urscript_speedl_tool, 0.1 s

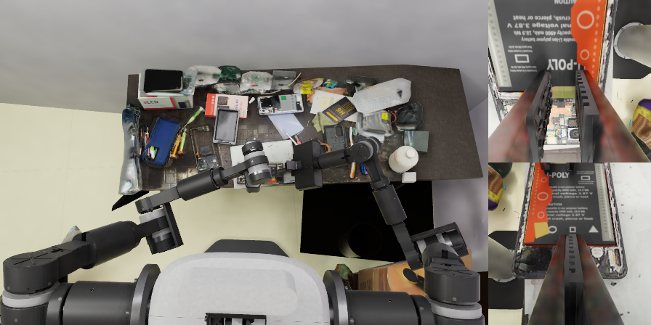R 114 1245 348, -71 71 0, -1 -1 100, 0. L 18 1246 337, 2 100 2, 0 2 -100, 15. Camera 1280, -1 96 29, 100 1 0

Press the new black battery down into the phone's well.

speedl(in_tool([-0.013, -0.016, 0.015, 0.00, 0.00, 0.00]), a=5) # right
rq_move(255) # right
speedl(in_tool([0.025, -0.006, 0.003, -0.02, 0.07, 0.00]), a=5) # left
rq_move(209) # left
